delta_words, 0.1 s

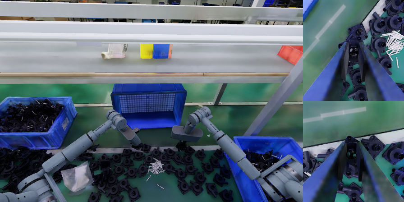R 209 779 513, 2 97 24, 99 1 -15, 17. L -71 764 500, 32 93 16, 65 -9 -76, 16. Base. Camera 865, 2 65 76, 100 -2 0

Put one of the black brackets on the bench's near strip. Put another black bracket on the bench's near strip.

R right 0 tipaway 0 close 17 L right 38 down 5 near 65 cw 16 close 16 B500500500
